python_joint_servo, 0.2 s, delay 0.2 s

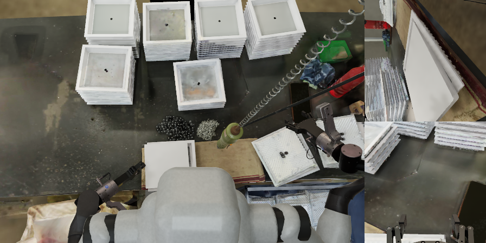R joints -33 35 44 -110 20 35 53, 362 -428 162, 74 33 -59, 39 -92 -2, 71. L joints 55 29 -15 -115 87 -45 14, 222 181 56, 57 -72 -40, -24 32 -92, 2. Camera 45 30 1207, 30 -2 -96, -4 -100 0
right.servo_j([-0.583, 0.609, 0.768, -1.921, 0.355, 0.616, 0.932])
right.gripper.move(0.071)
left.servo_j([0.956, 0.498, -0.256, -2.013, 1.516, -0.777, 0.250])
left.gripper.move(0.002)

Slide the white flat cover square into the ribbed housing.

left.servo_j([0.952, 0.480, -0.232, -2.033, 1.523, -0.762, 0.226])
